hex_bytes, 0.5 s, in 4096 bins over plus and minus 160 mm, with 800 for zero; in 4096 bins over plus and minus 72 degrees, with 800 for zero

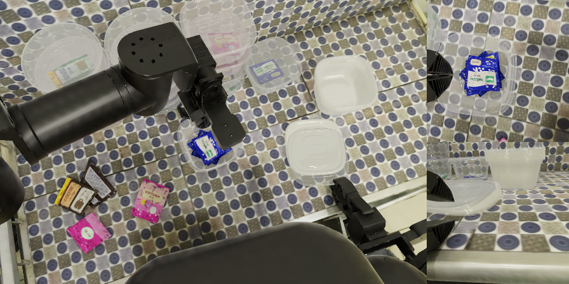R 310 821 153, -26 43 87, 13 91 -41, 24. L -21 712 280, 0 100 0, -89 0 -46, 0. Camera 847, 0 95 31, 100 0 0

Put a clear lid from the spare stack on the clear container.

8057F38087FA7FE808F29800800800800800800FFF
